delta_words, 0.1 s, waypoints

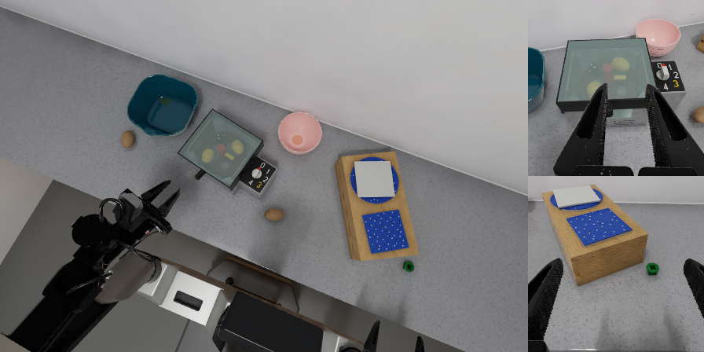R 318 702 -212, 34 11 93, 94 1 -35, 100. L -214 605 120, 58 26 77, 79 1 -61, 32. Camera 907, 0 97 24, 100 0 0

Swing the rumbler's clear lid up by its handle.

L down 39 away 10 tipnear 4 ccw 1 tipleft 3 open 1
